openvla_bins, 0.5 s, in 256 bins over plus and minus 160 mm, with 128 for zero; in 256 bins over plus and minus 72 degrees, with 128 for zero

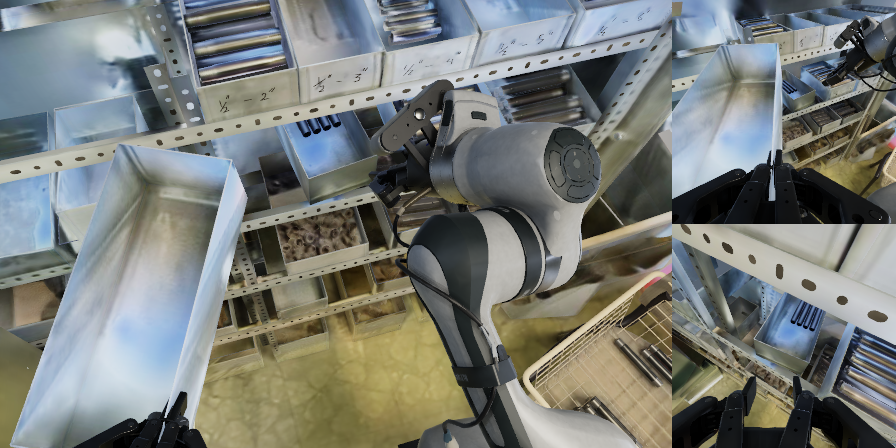R 76 -83 823, -40 -9 91, 70 -67 25, 45. L -152 174 523, 10 -45 89, 99 16 -2, 4. Camera 1182, 0 -48 -88

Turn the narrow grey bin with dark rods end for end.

103 116 160 138 134 163 128 113 121 105 129 128 127 0
